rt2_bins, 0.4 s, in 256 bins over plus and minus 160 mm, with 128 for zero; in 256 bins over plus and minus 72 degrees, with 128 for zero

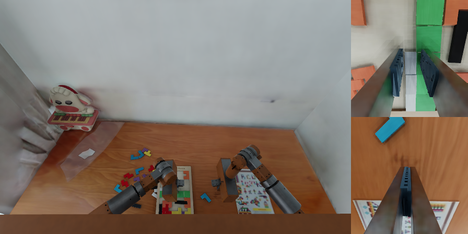R 325 -212 57, 1 3 -100, 100 0 1, 0. L 335 0 24, 0 -21 -98, -100 1 0, 20. Base. Camera 58 -1 885, 66 0 -75, 0 -100 0

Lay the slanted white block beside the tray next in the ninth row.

0 128 128 128 128 128 128 255 123 136 140 130 128 122 200 128 128 128
